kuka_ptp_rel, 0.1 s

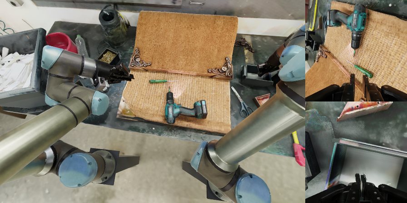R joints 56 -58 94 -125 -91 -39, 600 -554 43, -2 1 -100, -10 100 1, 4. L joints 75 -100 138 -158 -126 -44, 411 178 222, 25 -66 -71, -25 66 -71, 16. Camera 85 3 767, 36 9 -93, 11 -99 -6

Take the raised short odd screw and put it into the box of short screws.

R: PTP_REL {A1 0.01, A2 -1.44, A3 -1.22, A4 2.68, A5 0.00, A6 0.01}
R: GRIP(0.0)
L: GRIP(16.7)
